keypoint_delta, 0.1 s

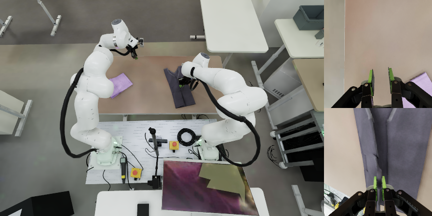R 160 1079 683, -35 94 -8, 91 35 20, 12. L -223 1002 923, 21 98 5, 20 1 -98, 31. Camera 1150, 0 91 41, 100 0 0

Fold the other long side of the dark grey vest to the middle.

R505511499508503503487495499 L500500500499500504501500496
